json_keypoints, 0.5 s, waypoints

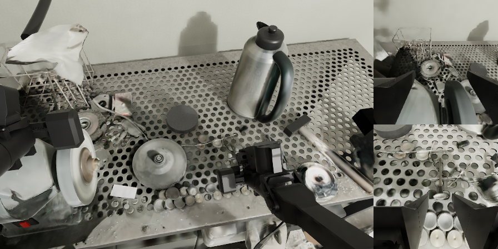R 315 -220 30, 63 3 -78, 4 -100 -1, 38. L 359 219 314, 83 -3 -56, -3 -100 1, 86. Camera 65 -5 666, 56 -10 -82, -17 -99 1
{"right": {"points": [239.1, -223.6, 122.8, 313.5, -190.5, 29.9, 316.1, -248.6, 29.6]}, "left": {"points": [259.9, 223.3, 381.2, 357.8, 166.5, 314.8, 360.9, 272.5, 313.4]}}

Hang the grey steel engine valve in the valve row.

{"right": {"points": [250.6, -223.5, 106.9, 324.9, -191.0, 13.9, 327.3, -248.0, 13.4]}, "left": {"points": [259.9, 223.3, 381.3, 357.8, 166.5, 314.9, 360.9, 272.5, 313.5]}}
